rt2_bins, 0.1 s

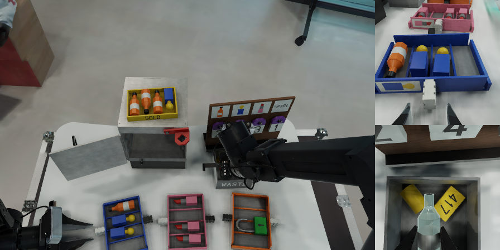R 345 -148 66, 48 1 -88, 1 -100 0, 20. L 199 216 23, 18 -93 -31, -98 -19 1, 30. Camera -28 -5 780, 57 -3 -82, -4 -100 1

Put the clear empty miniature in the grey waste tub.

0 128 128 124 128 128 128 255 128 128 128 128 128 128 167
